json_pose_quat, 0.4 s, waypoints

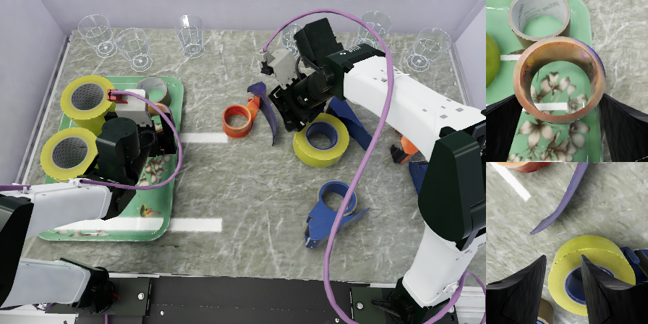R 384 -88 92, 24 39 -89, 78 -63 -7, 38. L 367 238 70, 92 -1 -39, -1 -100 2, 82. Camera -1 2 731, 40 3 -92, 3 -100 -2
{"right": {"position": [0.384, -0.088, 0.092], "rotation": [0.130, -0.881, -0.412, -0.195], "gripper": 0.038}, "left": {"position": [0.367, 0.238, 0.070], "rotation": [0.009, 0.834, 0.001, 0.551], "gripper": 0.082}}

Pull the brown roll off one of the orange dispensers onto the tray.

{"right": {"position": [0.335, -0.138, 0.119], "rotation": [0.134, -0.871, -0.416, -0.223]}, "left": {"position": [0.365, 0.274, 0.043], "rotation": [-0.101, 0.812, 0.156, 0.554], "gripper": 0.065}}
